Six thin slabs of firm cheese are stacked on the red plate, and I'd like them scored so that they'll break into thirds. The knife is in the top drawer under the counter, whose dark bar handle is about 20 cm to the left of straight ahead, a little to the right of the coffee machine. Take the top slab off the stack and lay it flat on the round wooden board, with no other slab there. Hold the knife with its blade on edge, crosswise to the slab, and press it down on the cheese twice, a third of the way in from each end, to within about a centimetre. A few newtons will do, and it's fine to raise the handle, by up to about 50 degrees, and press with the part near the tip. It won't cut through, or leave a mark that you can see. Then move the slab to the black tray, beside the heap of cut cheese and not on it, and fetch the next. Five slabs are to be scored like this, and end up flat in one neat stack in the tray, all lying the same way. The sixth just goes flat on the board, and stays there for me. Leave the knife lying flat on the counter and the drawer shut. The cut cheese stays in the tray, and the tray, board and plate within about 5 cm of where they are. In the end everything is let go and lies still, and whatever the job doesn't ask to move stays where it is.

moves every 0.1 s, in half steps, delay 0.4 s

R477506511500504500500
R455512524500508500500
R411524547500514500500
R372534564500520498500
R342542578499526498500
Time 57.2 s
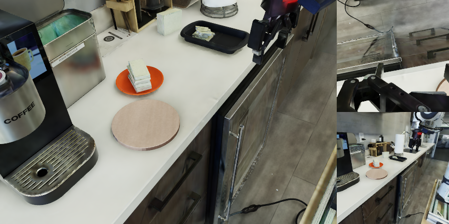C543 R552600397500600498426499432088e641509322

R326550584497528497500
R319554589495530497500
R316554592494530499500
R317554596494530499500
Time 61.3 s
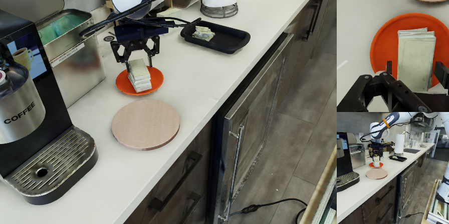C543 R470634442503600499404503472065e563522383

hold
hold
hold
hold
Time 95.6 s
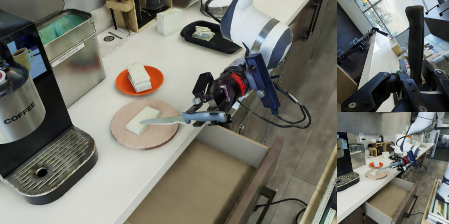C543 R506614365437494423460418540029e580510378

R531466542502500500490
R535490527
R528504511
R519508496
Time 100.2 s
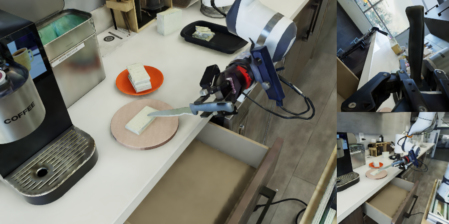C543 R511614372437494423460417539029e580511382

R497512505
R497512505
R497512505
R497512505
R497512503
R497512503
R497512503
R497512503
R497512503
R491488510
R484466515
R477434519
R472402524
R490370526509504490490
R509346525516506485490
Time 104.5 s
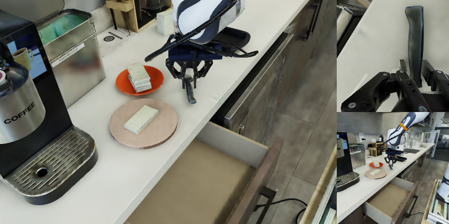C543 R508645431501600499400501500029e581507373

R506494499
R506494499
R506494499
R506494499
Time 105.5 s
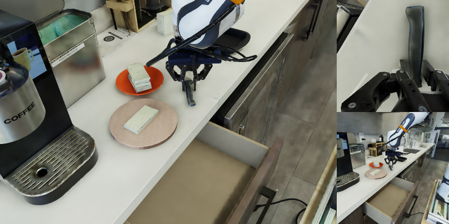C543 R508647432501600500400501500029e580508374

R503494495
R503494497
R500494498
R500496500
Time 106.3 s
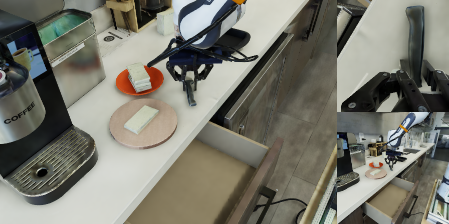C543 R508647431501600500400501501029e580507373

R500498500500500500537
R500498500500500500537
R500498500498500500529
R499478498498502500520
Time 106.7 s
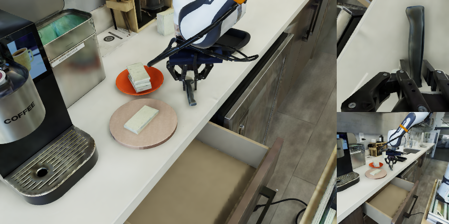C543 R508646431501600500400501501029e581507373

R495460495498502500511
R471434466498512500500
R449416439497520497500
R418426404497534497500
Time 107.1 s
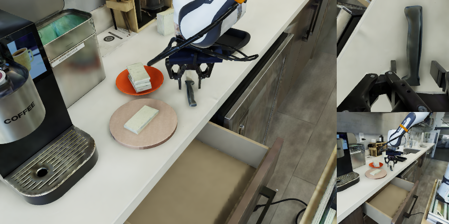C543 R508646431500600501400500501059e581507372

R398442385497544497500
R388468375497554497500
R385490376495558497500
R389500385495560495500
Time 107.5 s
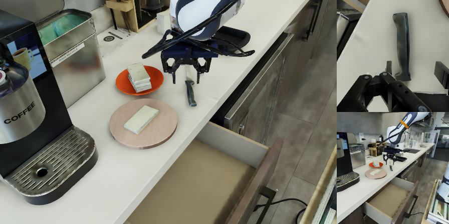C543 R504638428499600502400499507066e583505369

R389508396495560495500
R406514420496548493500
R422516438496538493500
R450516470496524493500
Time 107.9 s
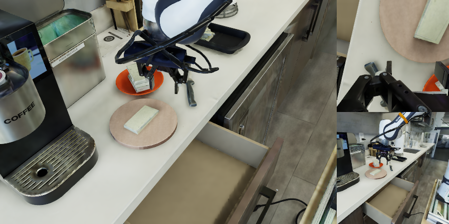C543 R488631408498600501406497533066e582504363

R472514489497514493500
R485512501497506493500
R491510504497502493500
R493508503497502493500
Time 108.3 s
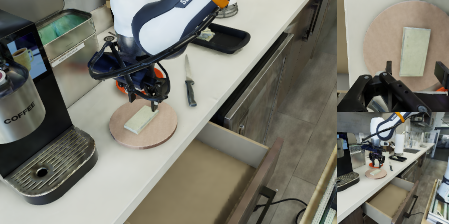C543 R475631395498600501416498554066e577506362

R493508503497500493500
R491510502
R494508501
R496506499
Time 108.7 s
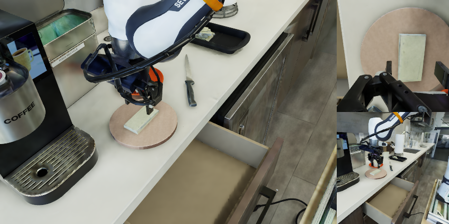C543 R473631394498600501418498558066e574507362

hold
hold
R502496499
R502496500
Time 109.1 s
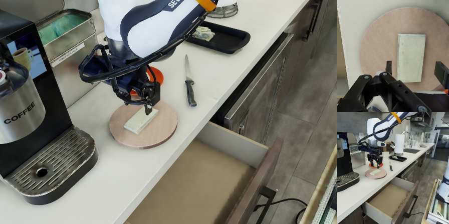C543 R472632394501600500418501558066e573508363

R504496501
R504498501
R504498499
R502498499
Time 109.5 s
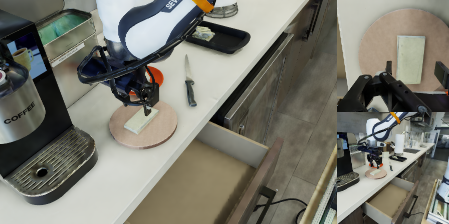C543 R472633394501600500418501558066e572509364

R502498499
R502498499
R501518502
R501540506
R499552506
R496560507
R490560506
R490558508
R490542508501502506500
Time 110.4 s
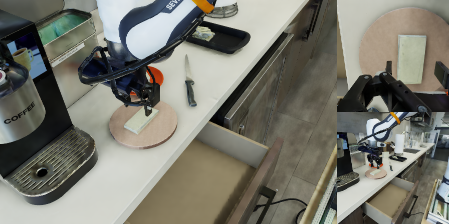C543 R473634394502600500418502558066e571509364

R490530508501502506500
R490518508503502507500
R490512506503502505500
R491512504
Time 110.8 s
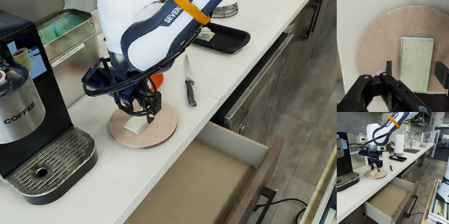C543 R473641394503600499418503557066e569511365

R493512504
R495512505
R495510503
R498506500
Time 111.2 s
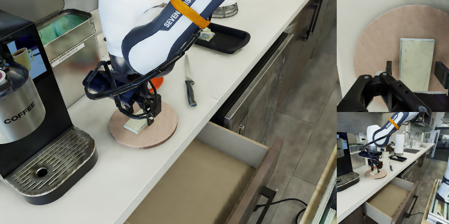C543 R473642394502600499418503558066e568512366

R497502497
hold
hold
hold
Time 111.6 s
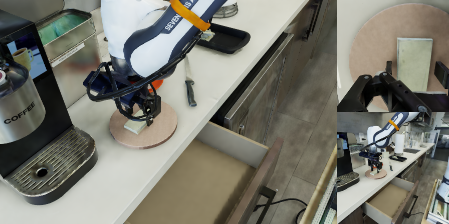C543 R472644395501600500419501558066e567512366

hold
hold
hold
hold
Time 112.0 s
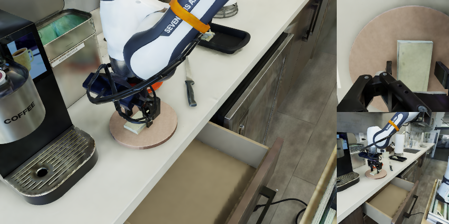C543 R472644395501600500419501558066e567512366

R500498500500500500460
R500498500500500500460
R500496500500500500460
R500496500500500500460
R500496500498500500460
R500498500498500500460
R500498500498500500460
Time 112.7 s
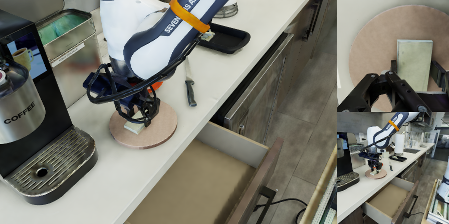C543 R472644395501600500419501558050e567512366

hold
R505474505
R510452511
R537428544
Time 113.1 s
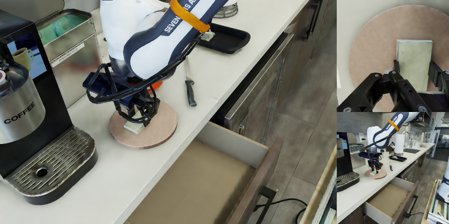C543 R472644395501600500419500558046e567512366

R564412575
R594426607
R613446623
R625474624494496501490
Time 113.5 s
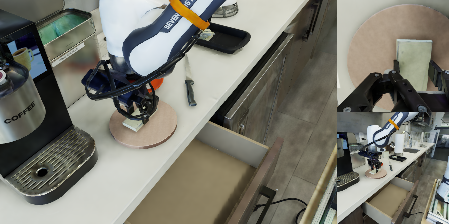C543 R471641396500600501419500559046e568511366

R626492620494496501490
R622500617494496501490
R616500616494496501490
R612500617493494503490
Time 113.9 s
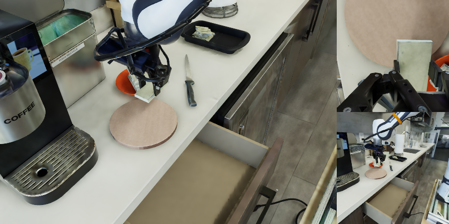C543 R482631414501600503420499560046e576507366

R608500618493494503490
R607500620493494504490
R602500623495496505490
R597500628495496505490
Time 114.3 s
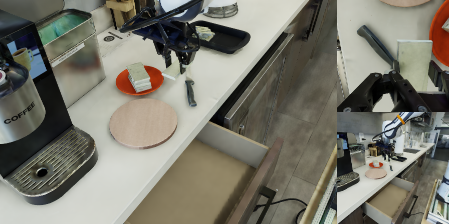C543 R500630436502600502420500560046e582506370

R594504633495496503490
R591508637495496503490
R591512637493494503490
R587520634493494503490
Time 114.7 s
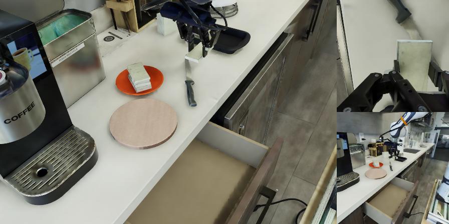C543 R518629456502600502419500559046e585506374

R584528633491494502490
R561536607491494502490
R540544581493496503490
R513538548493496503490
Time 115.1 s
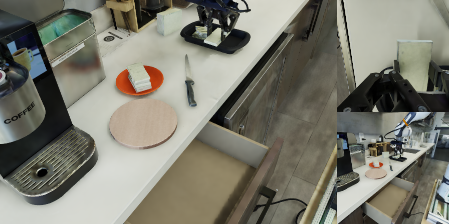C543 R535628476501600503419499559046e586509381

R495528521493496503490
R488516507495494503490
R487508501495494503490
R488504497495496505490
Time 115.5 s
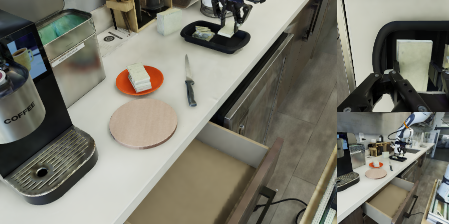C543 R547632492502600502419500559046e585513389

R488504497495496505490
R490506498495496503490
R494506499
R498506500
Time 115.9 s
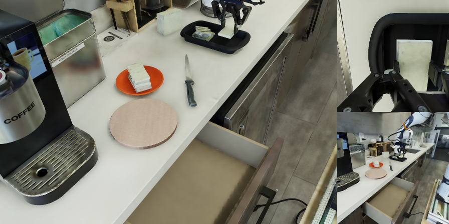C543 R547634494502600502419501559046e583516392

hold
hold
hold
hold
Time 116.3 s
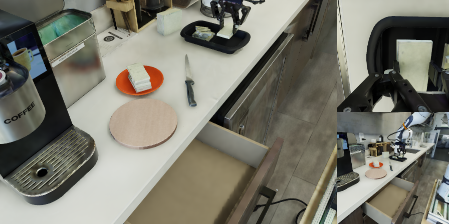C543 R546634494501600500418501557046e583516392

hold
R498516501
R495534503
R495546505
R494550507
R495544511
R496538516
